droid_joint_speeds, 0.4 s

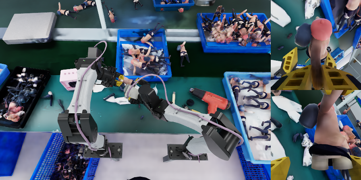R joints 49 83 44 12 13 -38, 306 66 159, 74 50 -45, 66 -40 63, 82. L joints 1 88 83 -70 39 -61, 315 135 223, 22 -62 -76, 78 -35 52, 13. Camera -96 46 890, 47 2 -88, 2 -100 -1

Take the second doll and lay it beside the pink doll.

[0.01, 0.03, 0.02, 0.01, 0.01, -0.01, 0.14, 0.00, 0.00, 0.00, 0.00, 0.00, 0.00, 1.00]
